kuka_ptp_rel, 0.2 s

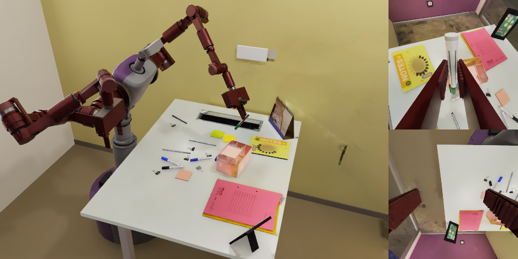R joints 118 25 -43 -113 137 116 -135, 182 -473 417, 0 1 -100, -1 100 1, 92. L joints 111 -84 -114 -93 -157 3 -6, 622 126 271, 56 -39 -73, -40 -90 17, 12. Camera 918 -1470 1279, -29 77 -56, 94 35 0

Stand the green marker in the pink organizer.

L: PTP_REL {A1 0.68, A2 0.22, A3 0.41, A4 -1.16, A5 0.21, A6 -4.10, A7 0.32}
L: GRIP(8.6)
